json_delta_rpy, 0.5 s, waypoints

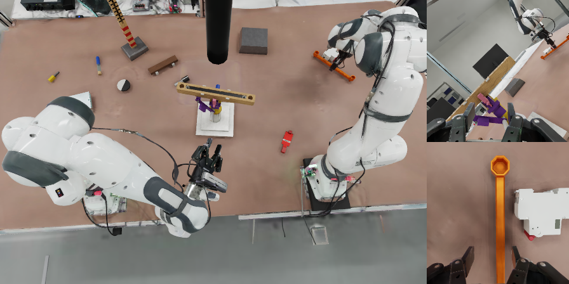R 557 -691 43, -1 -1 -100, 72 -69 0, 55. L 83 -6 279, 92 -40 -3, -30 -64 -70, 48. Camera -177 11 1164, 29 -1 -96, -6 -100 0

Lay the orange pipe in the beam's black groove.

{"right": {"position": {"x": 9.7, "y": -1.9, "z": -11.2}, "rotation": {"roll": 0.0, "pitch": -1.3, "yaw": -1.6}}, "left": {"grip": 0.56}}
